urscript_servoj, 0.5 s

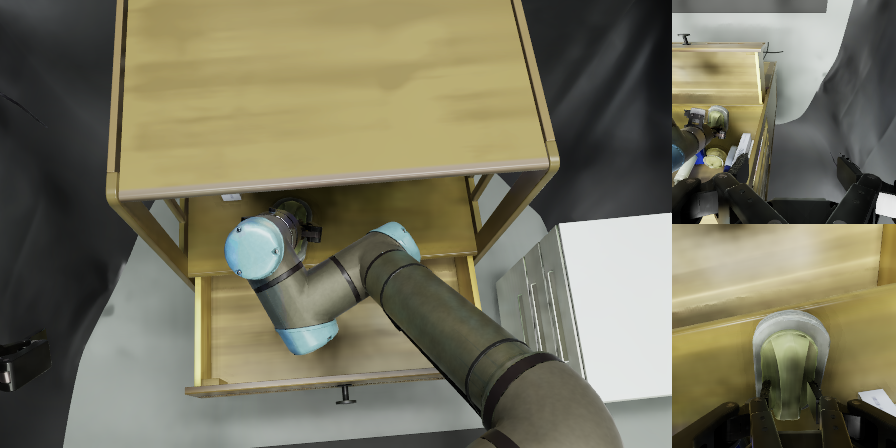R joints 117 -53 96 -154 -107 37, 617 82 201, 44 -8 -90, 20 98 1, 39. L joints 72 -126 113 -103 -83 -15, 372 364 574, 46 -1 -89, 1 100 0, 87. Camera 257 24 1170, 34 -3 -94, -8 -100 0
servoj([2.0477, -0.9244, 1.6745, -2.6955, -1.8618, 0.6454]) # right
rq_move(143) # right
servoj([1.2601, -2.2064, 1.9670, -1.8020, -1.4434, -0.2550]) # left
rq_move(1) # left

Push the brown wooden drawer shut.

servoj([2.0631, -0.9901, 1.7113, -2.6633, -1.8673, 0.6589]) # right
rq_move(126) # right
